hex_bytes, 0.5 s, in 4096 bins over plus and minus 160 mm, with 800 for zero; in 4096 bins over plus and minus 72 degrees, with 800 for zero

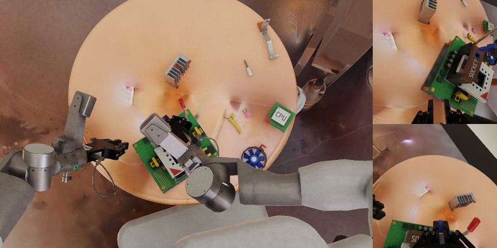R -49 1113 269, -39 63 68, 73 -24 64, 7. L -161 1171 223, 57 76 32, 81 -44 -39, 17. Camera 1304, 0 97 23, 100 0 0

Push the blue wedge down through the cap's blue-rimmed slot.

70684E7D685F773970FFF6D695C8A37A8832808C4E
